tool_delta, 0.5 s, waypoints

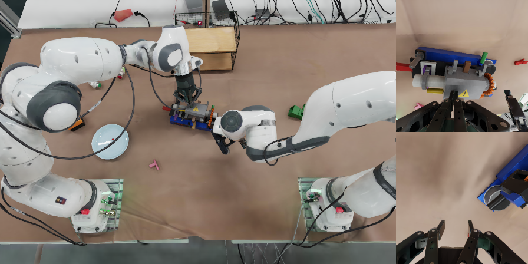R 173 959 317, 21 96 19, -48 -7 87, 50. L -51 899 446, 14 88 -45, 99 -14 2, 0. Camera 1055, -2 94 33, 100 2 0

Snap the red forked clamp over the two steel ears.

R440506530509508514499 L500498505500500501500
